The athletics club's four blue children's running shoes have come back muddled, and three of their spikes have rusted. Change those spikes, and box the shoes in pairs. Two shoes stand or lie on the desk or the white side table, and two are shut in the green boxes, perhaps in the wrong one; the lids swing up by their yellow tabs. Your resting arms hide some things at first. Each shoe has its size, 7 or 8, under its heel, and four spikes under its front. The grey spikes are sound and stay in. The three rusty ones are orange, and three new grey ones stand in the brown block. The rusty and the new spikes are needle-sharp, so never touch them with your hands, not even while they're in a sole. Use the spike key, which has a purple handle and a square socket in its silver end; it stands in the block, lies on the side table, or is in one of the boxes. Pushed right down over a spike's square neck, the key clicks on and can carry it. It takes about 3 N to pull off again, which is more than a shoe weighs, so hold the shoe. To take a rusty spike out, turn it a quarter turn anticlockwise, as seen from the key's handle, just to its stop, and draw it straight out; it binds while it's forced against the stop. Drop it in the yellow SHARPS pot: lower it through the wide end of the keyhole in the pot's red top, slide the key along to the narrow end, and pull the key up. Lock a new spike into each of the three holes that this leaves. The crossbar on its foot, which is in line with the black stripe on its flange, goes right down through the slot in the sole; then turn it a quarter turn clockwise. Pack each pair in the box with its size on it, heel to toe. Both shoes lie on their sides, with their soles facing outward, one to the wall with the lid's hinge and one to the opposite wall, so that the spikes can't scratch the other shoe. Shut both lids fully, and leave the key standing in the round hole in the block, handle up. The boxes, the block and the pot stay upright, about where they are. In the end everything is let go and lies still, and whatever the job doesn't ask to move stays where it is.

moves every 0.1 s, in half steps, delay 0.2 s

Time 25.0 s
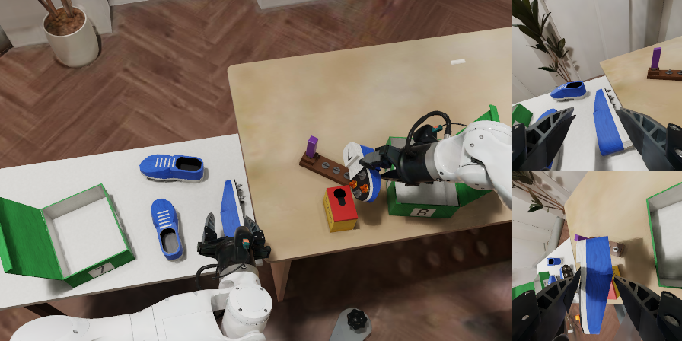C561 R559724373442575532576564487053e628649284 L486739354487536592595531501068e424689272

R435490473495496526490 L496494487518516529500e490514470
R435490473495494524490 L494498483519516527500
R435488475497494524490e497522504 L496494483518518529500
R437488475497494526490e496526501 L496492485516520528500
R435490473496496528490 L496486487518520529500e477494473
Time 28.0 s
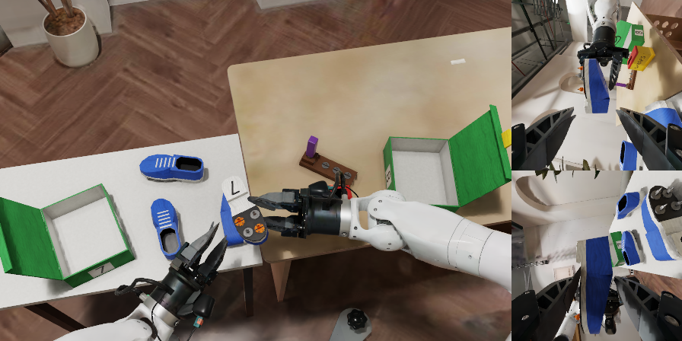C561 R497716347401506512504598482053e615671295 L485718337560492580517598497068e402665254

R498494502
R500496502
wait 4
L512498518500500500508
L520496533500498498508
L523490537
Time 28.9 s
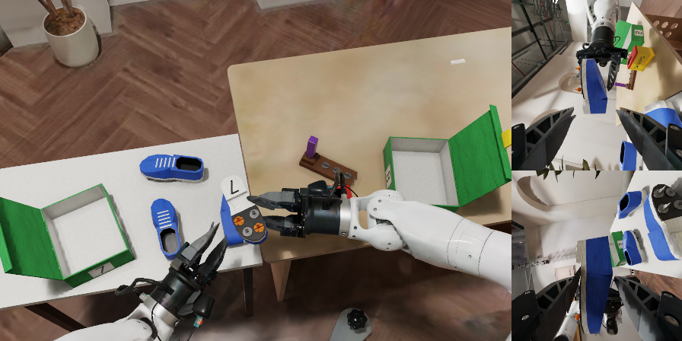C561 R497716347401505511503598482053e615671295 L486718338560493580517598496071e402665255

L515494522
L512496518
L512496518
L514494518
L510494517
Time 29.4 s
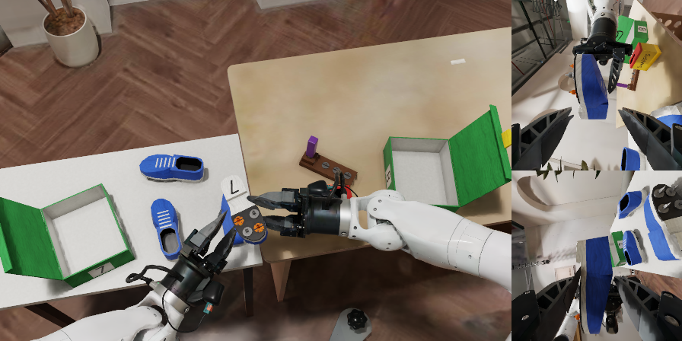C561 R497715347401505511503598482053e615671295 L490718344559492580518598497075e404667259

L508496515
L508496515
L510496513
L508494513
L505496509
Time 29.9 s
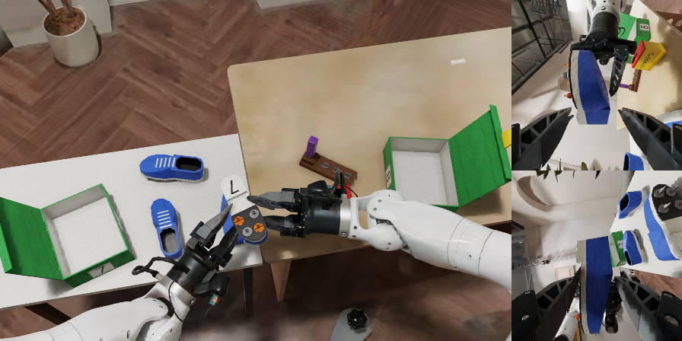C561 R497715347401505511503598482053e615671295 L492717348559492580518598497075e406668262

L501496504
hold
hold
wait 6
L500500500498500500460
L500500500498500500460
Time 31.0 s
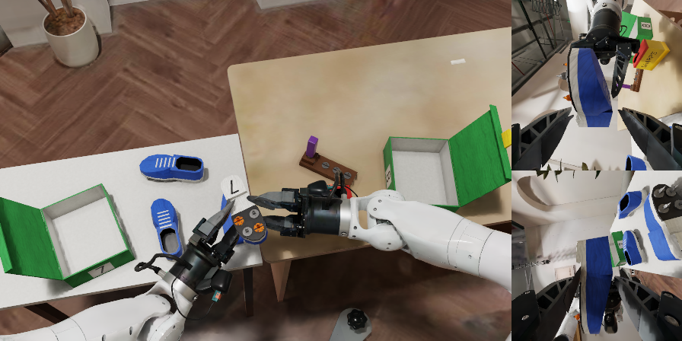C561 R497715347401505511503598482053e615671295 L493717349559491580518598497075e406668263

L498500500500500500460
L498502500500500500460
L498502500500500500460
L498502500500500500460
hold
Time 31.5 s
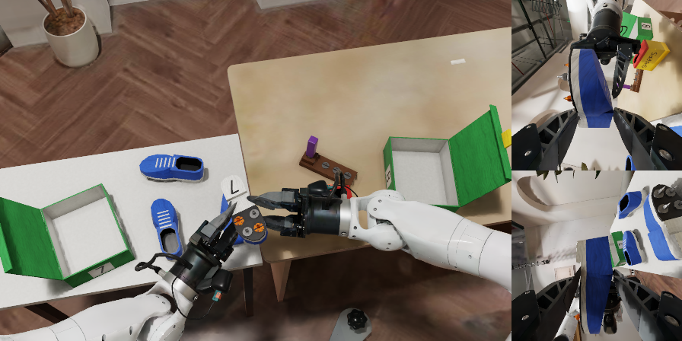C561 R497716347401505512503598482053e615671295 L493716349559492580518598497050e406668263

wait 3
R500500500500498502522
R500500500500498502522
R500502500500500500518
R500506498 L504496499
R500506498 L504496499
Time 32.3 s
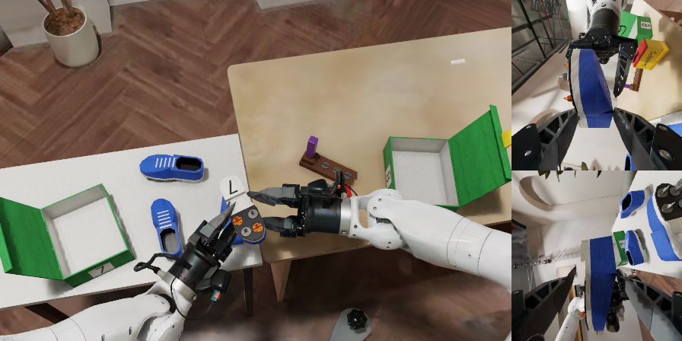C561 R497715347401504511502598482073e615671295 L492717349559492580518598497050e406668263

R500504498
hold
R512502498
R525502497
R549500494
R566498493
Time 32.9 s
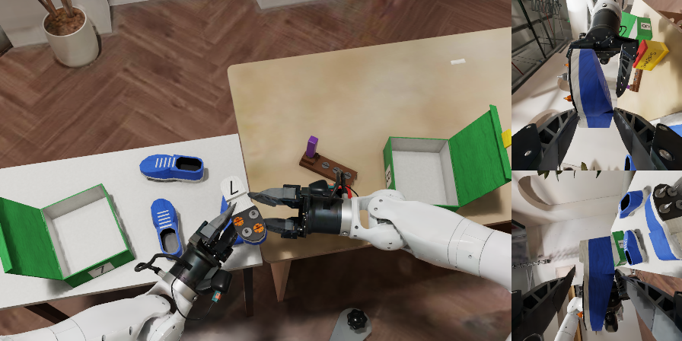C561 R499715347401504511502598482073e616670294 L493717348559492580518598496050e406668263

R558502506513498490500
R540506517524494483500
R524504529531492482500
R518504535531492480500
R512502532531490480500
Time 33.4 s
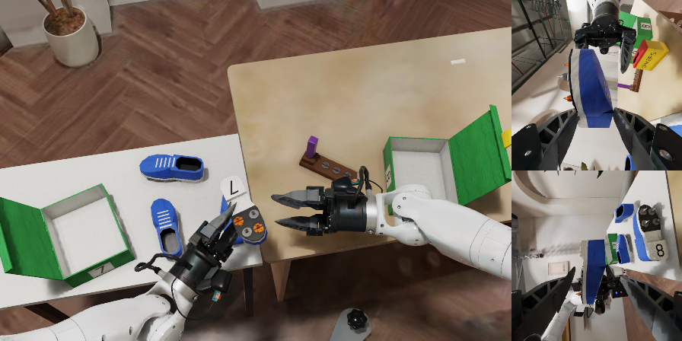C561 R511717348401513508513599497073e620667291 L493717348559492580518598497050e406668263

R510502532533490480500
R512504532533488482500
R510502530533488482500
R510502530533488482500e490500511
R510502530532486484500e488502513
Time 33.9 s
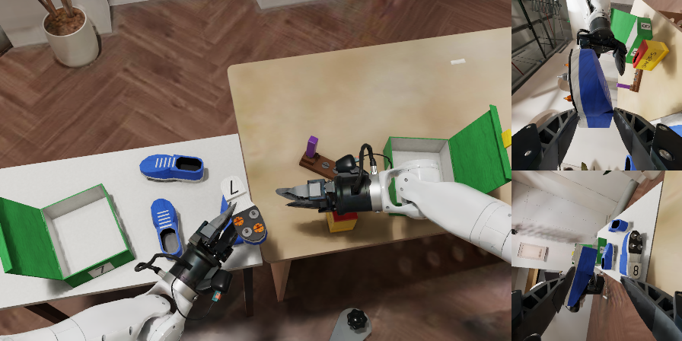C561 R515720355405530504530591527073e618664294 L493717348559492580518598497050e406668263

R508502529532484486500
R508504527532482486500
R508502529532482488500
R510504528530482486500
R508504527530482486500
